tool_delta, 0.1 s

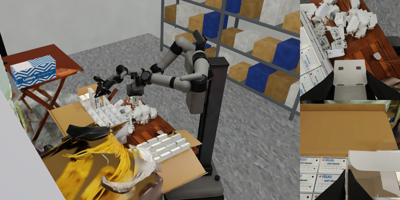R -357 1016 1529, -70 55 -46, -55 0 84, 2. L -94 954 1455, -7 82 57, 99 0 12, 38. Camera 1339, 0 56 83, 100 0 0

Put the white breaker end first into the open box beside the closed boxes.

R475493513498499496498 L500500500500500500462
